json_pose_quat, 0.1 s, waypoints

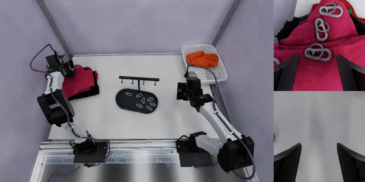R 286 -264 144, 73 -1 -69, 0 -100 1, 60. L 454 473 162, 74 15 -66, 19 -98 0, 65. Camera -177 13 955, 52 1 -86, -1 -100 -2
{"right": {"position": [0.286, -0.264, 0.144], "rotation": [0.005, 0.919, 0.002, 0.395], "gripper": 0.060}, "left": {"position": [0.454, 0.473, 0.162], "rotation": [0.041, -0.907, -0.087, -0.410], "gripper": 0.065}}

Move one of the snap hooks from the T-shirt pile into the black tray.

{"right": {"position": [0.285, -0.264, 0.144], "rotation": [0.002, 0.918, 0.006, 0.395]}, "left": {"position": [0.459, 0.475, 0.154], "rotation": [0.033, -0.908, -0.081, -0.410], "gripper": 0.066}}
